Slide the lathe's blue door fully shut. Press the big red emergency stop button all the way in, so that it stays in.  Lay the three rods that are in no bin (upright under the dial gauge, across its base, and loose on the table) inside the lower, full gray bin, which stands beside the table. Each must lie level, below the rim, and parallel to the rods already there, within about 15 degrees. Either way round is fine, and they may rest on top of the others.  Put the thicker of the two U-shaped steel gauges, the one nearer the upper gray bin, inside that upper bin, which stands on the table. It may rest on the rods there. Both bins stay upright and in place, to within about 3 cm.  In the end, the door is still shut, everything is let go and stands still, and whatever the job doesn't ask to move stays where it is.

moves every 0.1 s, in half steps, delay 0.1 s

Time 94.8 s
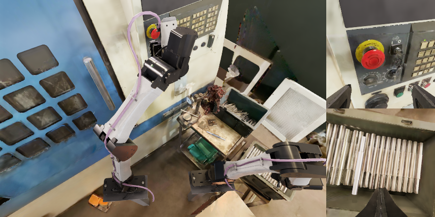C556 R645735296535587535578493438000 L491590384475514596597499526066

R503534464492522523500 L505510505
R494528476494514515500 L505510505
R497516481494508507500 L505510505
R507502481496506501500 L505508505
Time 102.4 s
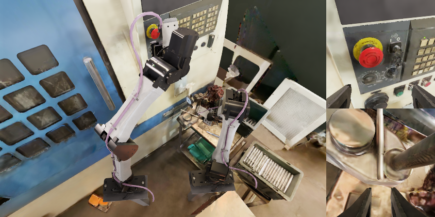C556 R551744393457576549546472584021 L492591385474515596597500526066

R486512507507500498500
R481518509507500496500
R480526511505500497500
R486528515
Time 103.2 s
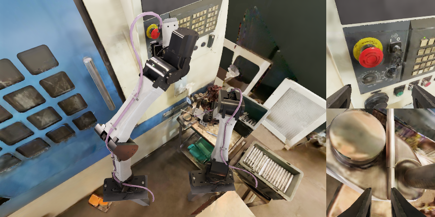C556 R545750395455574550544470585021 L492591385474515596597500526066

R501508519503504495500
R501508513502504494500
R504506509500506494500
R507508506500506494500
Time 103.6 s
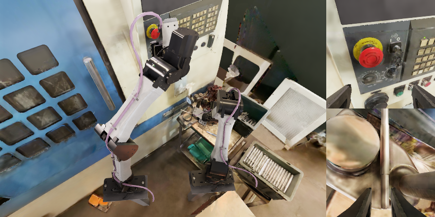C556 R543750397455573551544468584021 L492591385474515596597500526066

R509508506499504496500
R509508505499504496500
R510508503499504496479
R510508503499504496479
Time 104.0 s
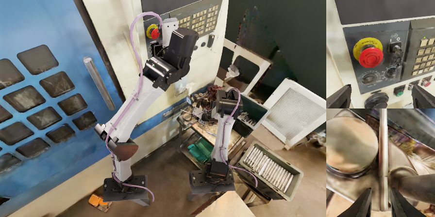C556 R543750398455573552544468584009 L492591385474515596597500526066

R508506502497504495492
R510506503497504495492
R510506503499504496492
R510506503497504495492
R510506503497504495492
R510506503499504496492
R510506503499504496492
R510506503497504495492
R510506503499504496492
R510506503500504494492
R510506503500504494492
R510506503500504494492
R510506503499504496492
R510506501499504496492
R508506500499504496492
R508506500497504495492
R508506500497504495492
R508506502499504496492
R508506500497504495492
R508506500497502495492
R508506500499502496492
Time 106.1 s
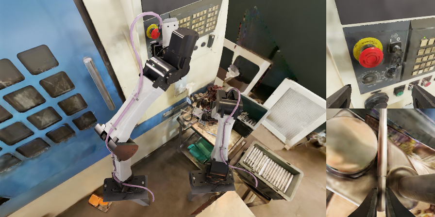C556 R543750398456573552545468584009 L492591385474515596597500526066

R508506500500502494492
R508506502500502494492
R508506500499502496492
R508506500497502495492
R508506500499502496492
R508506500500502494492
R508506500499502496492
R510504501499502496492
R511502499497502495492
R520488495498502493492
R527476491498502493492
R539464477501506498492
R549454463506508502492
R564452445516514508492
R566454433525516515492
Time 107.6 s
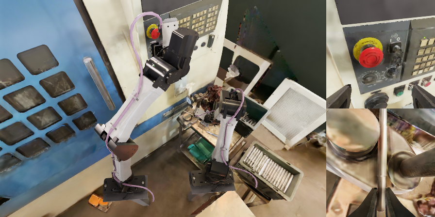C556 R549749392459575552549470582009 L492591385474515596597500526066

R570456415530522518492
R575454406534526519492
R580446408532532513492
R595438424530540504492
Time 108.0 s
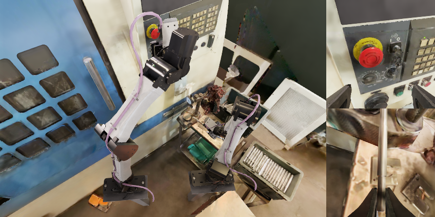C556 R562749372463570561567474569009 L492591385474515596597500526066

R605436433520546495492
R609436432508550492492
R611444424496554493492
R610456413485558496492
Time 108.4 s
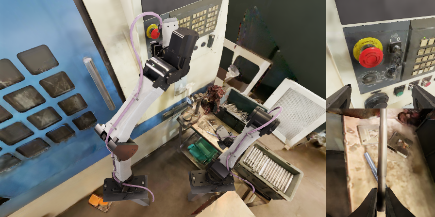C556 R580742356485568572586473543009 L492591385474515596597500526066

R605474400474560504492
R598486387470562511492
R594498380471564515492
R596502381475564518492
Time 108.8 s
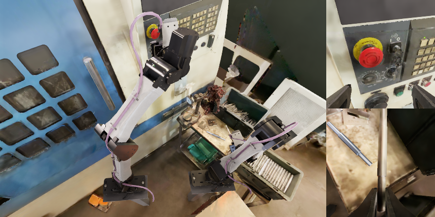C556 R598739339508576565597478514009 L492591385474515596597500526066

R599502384481562518492
R603500385486560515492
R603496385488560513492
R601496384492560514492
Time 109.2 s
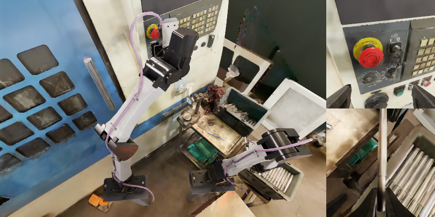C556 R614740323521581554598485485009 L492591385474515596597500526066

R596494389493560519492
R593492390494560521492
R584486402496556524492
R578482409496554524492
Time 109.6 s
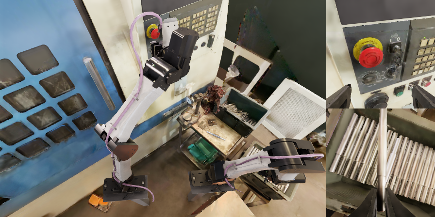C556 R635738303533585541587489452009 L492591385474515596597500526066

R561492425498548524492
R547504438498542524492
R523520459499530520492
R510526472498520514492
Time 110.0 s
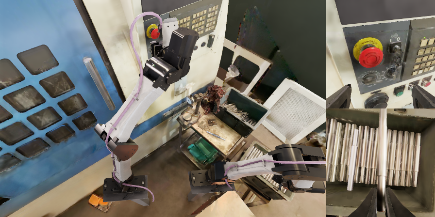C556 R645738293533588533576496435009 L492591385474515596597500526066

R500518484498512508492
R504508486499508504492
R511496489
R513492489
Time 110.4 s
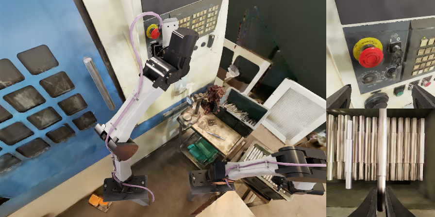C556 R643742292530590532573500432009 L492591385474515596597500526066

R513490489
R513490489
R513490489
R513490489
R513490489
R513490489
R511492490
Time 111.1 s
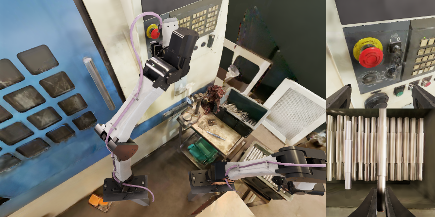C556 R644742292530590532573500431009 L492591385474515596597500526066

R508494494
R508494494
R508494494
R508494494
R506494493
R508494494
R505494495
R507494496
R505494495
R505494495
R505494495
R505494495
R505494495
R505494497
R504494499
R504496499
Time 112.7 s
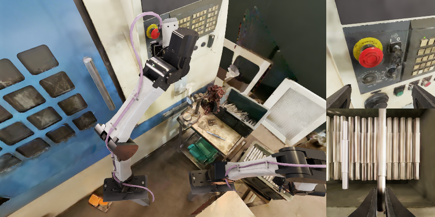C556 R645742291531590531572499431009 L492591385474515596597500526066

R504496499
R506502502
R507510504
R509534506498500501492
R510558509495500503492
R511564507
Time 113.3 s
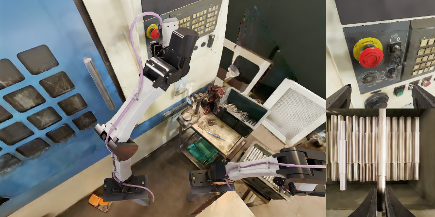C556 R646746290530591530572500430009 L492591385474515596597500526066

R510558509
R513538507
R515524504498498493492
R515512504498498493492
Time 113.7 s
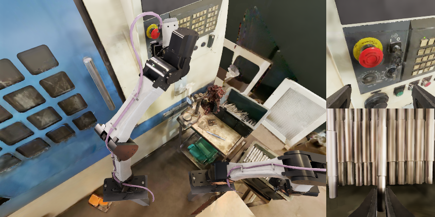C556 R645754291527592529571501430009 L492591385474515596597500526066

R513508506500498494492
R509506506499498496522
R504506507499498496522
R502506507501498498517
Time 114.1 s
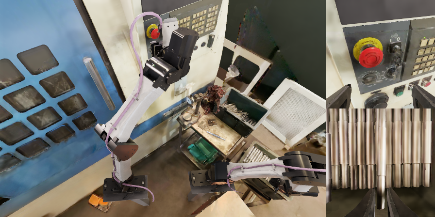C556 R647754291529591529571499430021 L492591385474515596597500526066

R498506508
R495508509
R494508509
R492502508
